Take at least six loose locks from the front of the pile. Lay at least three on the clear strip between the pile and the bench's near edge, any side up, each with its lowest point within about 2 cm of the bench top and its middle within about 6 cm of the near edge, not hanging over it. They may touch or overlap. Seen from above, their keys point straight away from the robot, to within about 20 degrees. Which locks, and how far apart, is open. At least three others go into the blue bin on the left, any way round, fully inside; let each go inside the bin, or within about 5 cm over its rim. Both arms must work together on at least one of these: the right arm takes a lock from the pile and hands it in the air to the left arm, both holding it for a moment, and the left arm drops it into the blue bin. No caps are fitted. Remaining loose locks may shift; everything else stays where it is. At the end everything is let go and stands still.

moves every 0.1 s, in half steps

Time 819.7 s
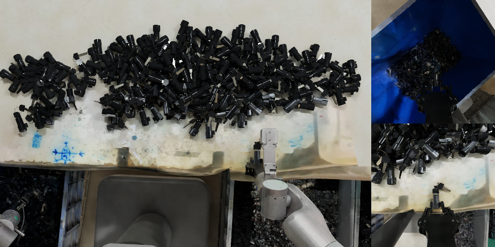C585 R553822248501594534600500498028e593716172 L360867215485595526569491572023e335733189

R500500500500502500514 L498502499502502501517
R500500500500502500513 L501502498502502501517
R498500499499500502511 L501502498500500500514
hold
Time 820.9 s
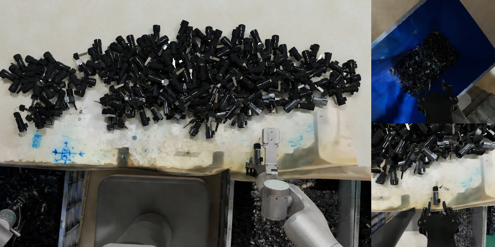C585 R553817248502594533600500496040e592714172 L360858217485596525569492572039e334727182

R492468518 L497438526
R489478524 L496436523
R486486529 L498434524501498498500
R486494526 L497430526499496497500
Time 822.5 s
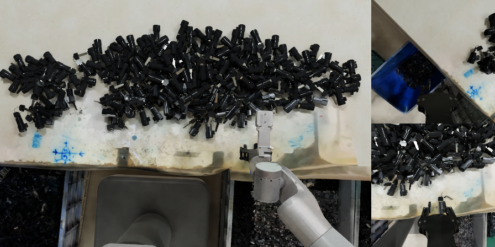C585 R549813259503594534600499495040e592724177 L363816238486596523571493570039e336715164

R491498516 L553494545503510499500
R491498516 L553496541503510499500
R491498516 L553498536502508501500
R491498516 L556496535503508499500
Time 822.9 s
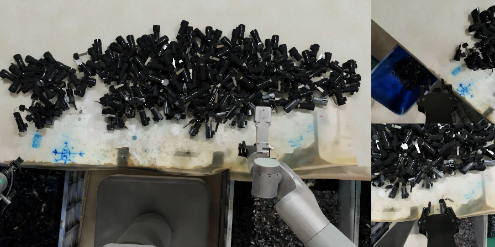C585 R547813261503594534600499495040e592727179 L374815246488596525575493566039e334721175

R492498514 L558496532501510498500
R492498514 L555496528500508500500
R492498514 L556498526502508501500
R491498513 L558498523503508499500
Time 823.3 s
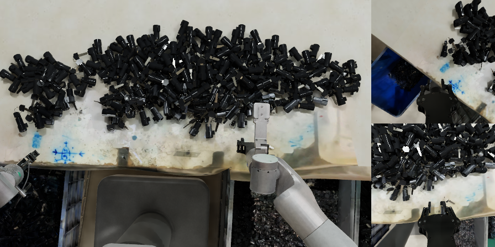C585 R546813263503594534600499495040e592729181 L385815251489596526578492562039e335726187

R491498513499502502500 L560498519503508499500
R492500514 L558496518502510501500
R492498514 L560496515502510501500
R493498512 L561496513503508499500
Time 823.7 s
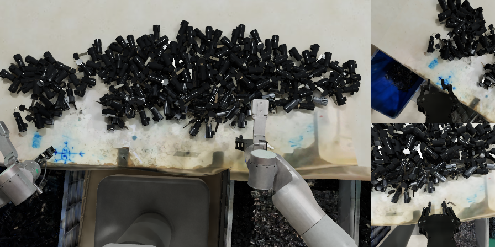C585 R545813265502594533600500494040e591732183 L397815254490596527582492557039e337731198

R492498514 L561496509503510499500
R492498514 L561496506502510501500
R491498511 L563498502502510501500
R493498512 L564498501500510500500
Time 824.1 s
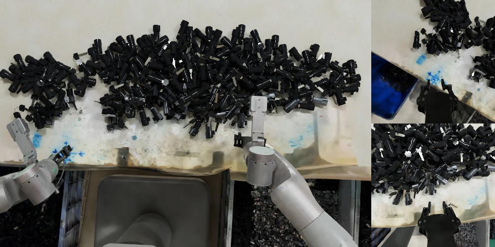C585 R545813267502594533600500494040e590734185 L409814255492595529585492552039e342736209

R493498512 L559500496500510500500
R493498512 L557498497503510499500
R493498512 L553498499502512501500
R493498512 L552496506502512501500
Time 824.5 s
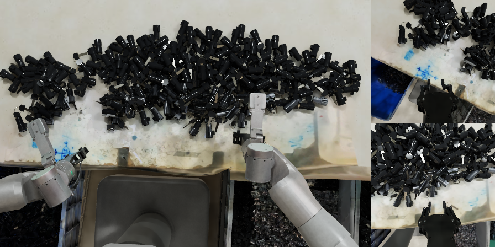C585 R544813269502594533600500494040e590735186 L420814255494595531589491545039e349736220

R492498510 L550498514502510501500
R493498508 L549498518501508503500
R495498509 L550498521501508503500
R495498509 L551496523502510501500
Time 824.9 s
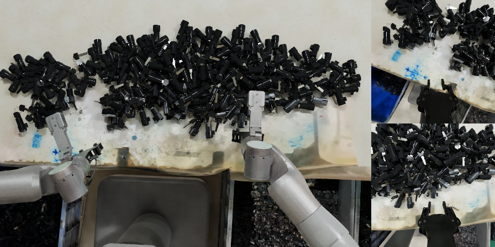C585 R543813271502594533600500494040e589737188 L431814259495595532591491539039e358735230

R495498509 L552498522502510501500
R495498509 L555498524502510501500
R495498509 L558498523502510501500
R493498508 L560498524502510501500
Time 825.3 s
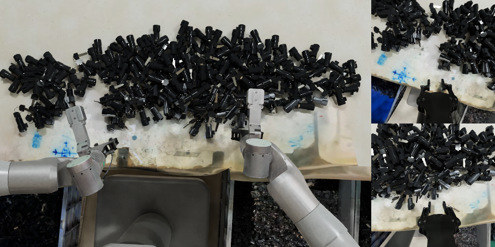C585 R543813272502594533600500494040e589737189 L442814263497594533594491533039e367736237

R494498506 L563496526502510501500
R495500504 L565496527502510501500
R497500505 L567496528502512501500
R497498505 L563496526502510501500
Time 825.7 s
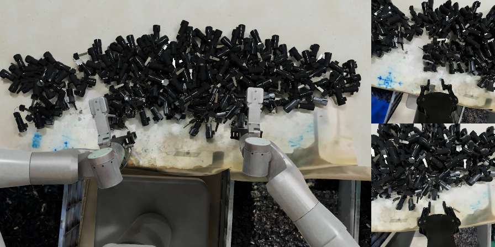C585 R542813273502594533600500494040e589738189 L455813269499594534596492525039e378736243

R498498504 L543496517
L534498512500506500500
L533500511500506500500
L531498510500504500500
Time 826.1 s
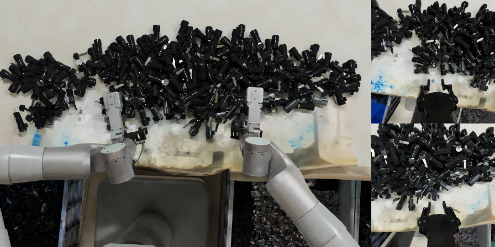C585 R542813273502594533600500494040e589738189 L463813272501594535597491521039e385737246

L525498509500504500500
L521498507
L511500504
R499500502 L510500503500502500500
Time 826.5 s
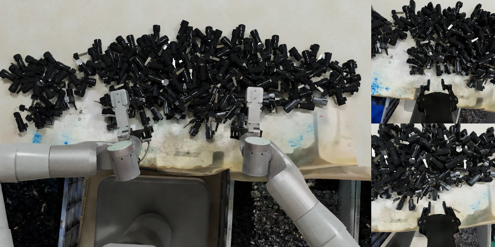C585 R542813273502594533600500494040e588738190 L466813273501594535598491520039e388738247

L510500503
L514498503500502500500
L514498503
Re503490504 L513500505500504500500
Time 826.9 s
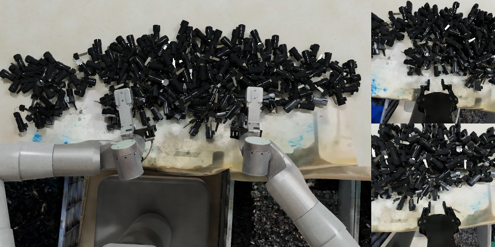C585 R542813273502594533600500494040e588738190 L469813274502594535598491518039e390738247

Re503488504 L510500503
L506500501
hold
hold
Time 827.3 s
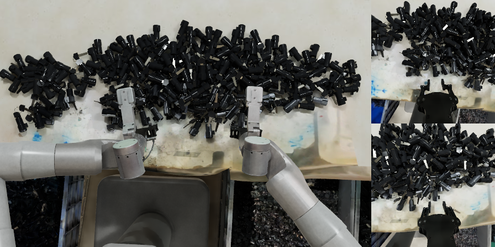C585 R542813273502594534600500494040e589737190 L469813274502593535598492517039e391738247

hold
hold
hold
hold
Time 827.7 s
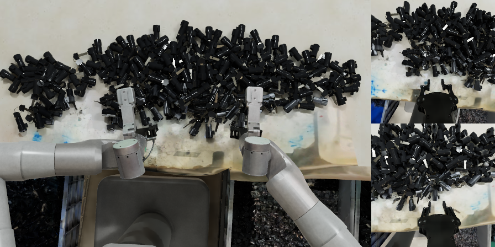C585 R542813273502594533600500494040e589737190 L469813274502594535598492517039e391738247

hold
R500516504500502500500 L501514510
R500528509 L503524515500498500500
R496532507 L500528516
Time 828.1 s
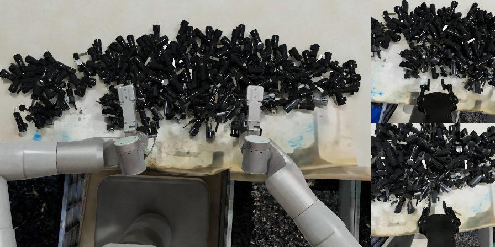C585 R542816275503594534600500493040e588738191 L470816276502594535598491518039e391740247

R496520503 L500518509e503526495
R496516503 L497516505e499528493
R498516504 L498516504
R498518504 L496516507
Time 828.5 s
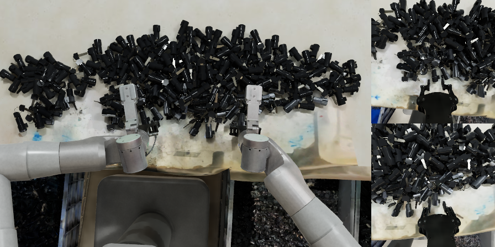C585 R542819276503594534600500493040e587740192 L470819278502594535598491518039e392744246

R498516504 L498514508
R498514504 L500514504
R496514503 L498514504e503520495
R498514504 L498514504e501522494
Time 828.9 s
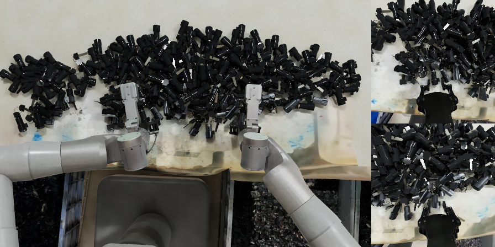C585 R542821276503594534600500493040e587741193 L471821279502593536598491518039e392745246

R497510501 L497510501
R498506499 L497504501
R496504498
R498504499
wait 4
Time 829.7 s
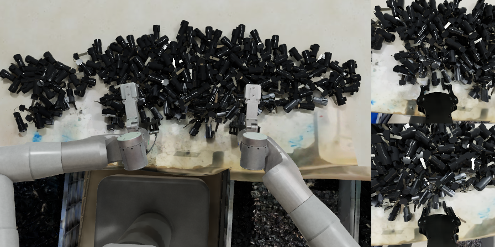C585 R542822277502594534600500493040e587742193 L470822279502594535598491518039e392747245

hold
R500500500502500501460 L499500502500498500461
R498500499502500501460 L499500502500498500461
R501500498501500498472 L500500500500500500472
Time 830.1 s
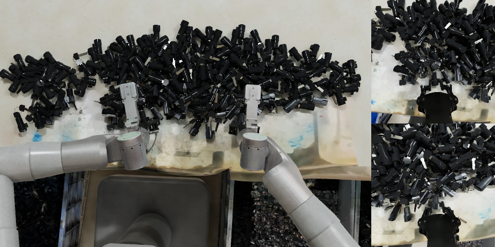C585 R542822277502594534600500493029e587742193 L470822279502594535598491519029e392747245

R500498500501500498472 L500500500500500500472
R500498500500500500472 L500500500500500500472
R498496487 L504496484
R497492476 L509492471
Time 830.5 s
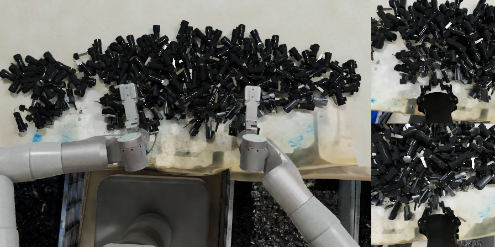C585 R542822275502594534600500493029e587741192 L470822278501594535598492519029e393746245

R498488467 L513482464
R501486469 L511478467
R501484473 L508478477
R502486480 L505482482
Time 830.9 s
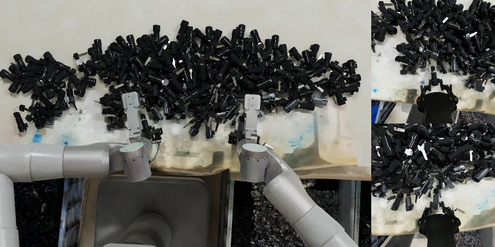C585 R541819269502594534600500493029e589737188 L473818272502594535598491519029e394742247

R501478482 L503472486
R501470482 L505462487
R502478492 L503472495
R504488500 L497490496
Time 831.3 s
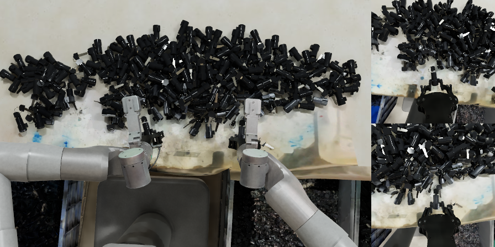C585 R541816266502594534600500493029e590735186 L474813269503593536598490518029e394738248

R504496502 L496498500
R501496503
R501496503
R501496503
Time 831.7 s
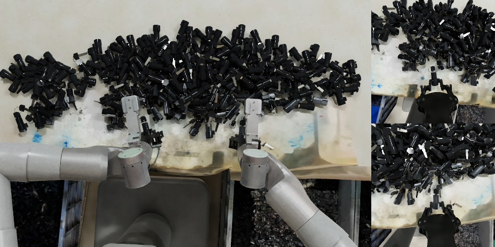C585 R541816266502594534600500493029e590734186 L473813269503593536598490518029e393738248

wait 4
R500500500 L487500495500498500490
R499500497 L473502492500496500490
R499500493 L451502485498492499490
R500502488 L436502479498490499490
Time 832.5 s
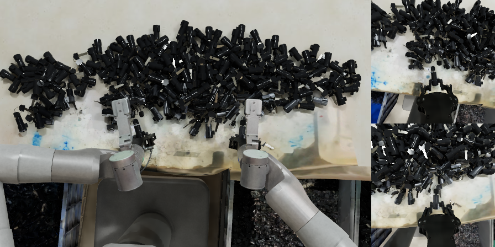C585 R541815266503594534600500493029e590734186 L466813267502593536597490522029e388737247

R499504486 L428502477497490501490
R499506486 L431502476497490501490
R500506488 L458502486500494500490
R500504488 L458502486500494500490
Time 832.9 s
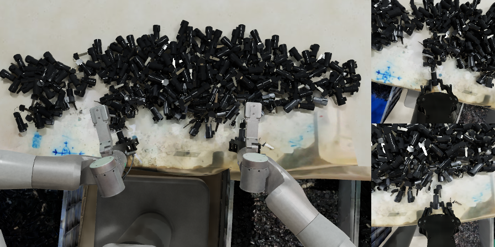C585 R541815264502594534600500493029e591733184 L454814263499594535595490528029e377735243

R498504487500498500490 L446500482498492499490
R499504486 L435502480498490499490
R500506484 L435502480498490499490
R500506484 L439502478498490499490
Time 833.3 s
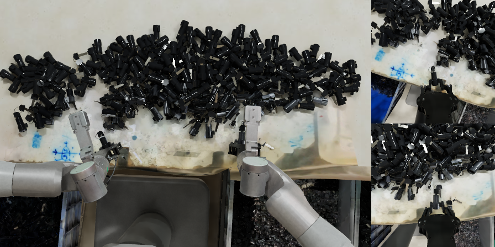C585 R541816262502594535600500493029e591732183 L442814259497594533593490535029e367734238

R500506484 L443502480499490497490
R500504484498498499490 L444504481499490497490
R500504484 L443504480498490499490
R499504486 L446504482498492499490
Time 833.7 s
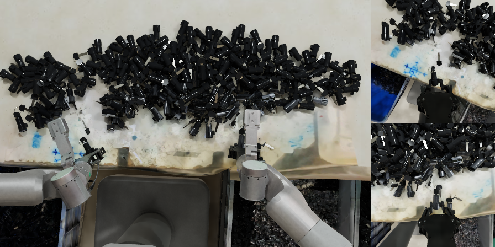C585 R541816259502594534600500494029e591730182 L430814255496595532590490542029e357733229

R499506486 L448502487498492499490
R499504486 L447502496498492499490
R499504486500498500490 L448502503498490499490e461502451
R501504487 L446502507498490499490e463502448
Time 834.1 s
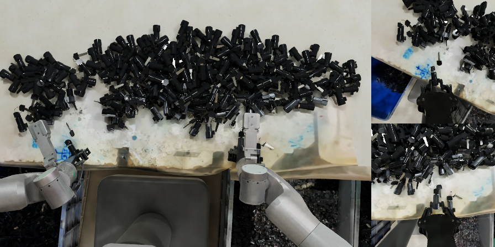C585 R540816257502594535600500495029e592729181 L419815254494595530588490547029e348732220

R501506485 L445502509498490499490
R499506486 L443502508500490500490
R498504487 L443500508500490500490
R498504487 L445500504500492500490
